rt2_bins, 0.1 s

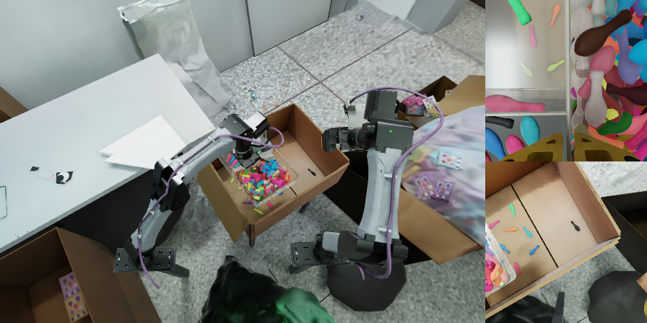R 272 -347 325, 48 2 -88, 2 -100 -1, 93. L 312 -63 130, 7 -13 -99, -84 -54 2, 2. Camera -127 -48 988, 46 0 -89, -3 -100 -2

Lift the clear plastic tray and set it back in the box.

0 128 128 128 128 128 128 0 130 150 133 127 128 142 255
